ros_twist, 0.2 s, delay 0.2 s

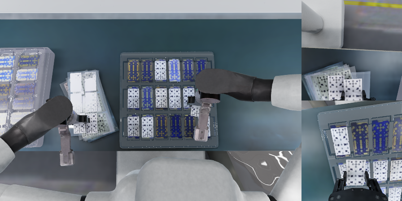R 307 -119 77, -4 -1 -100, 12 99 -1, 43. L 248 329 44, -2 0 -100, -8 100 0, 42. Camera 131 55 1137, 18 0 -98, 0 -100 0

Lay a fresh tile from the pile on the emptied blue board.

right_twist: {linear: {x: -0.042, y: -0.127, z: 0.003}, angular: {x: 0.01, y: 0.08, z: -0.27}}
right_gripper: {position: 0.037}
left_twist: {linear: {x: 0.030, y: -0.061, z: 0.014}, angular: {x: 0.00, y: 0.00, z: 0.00}}
left_gripper: {position: 0.036}
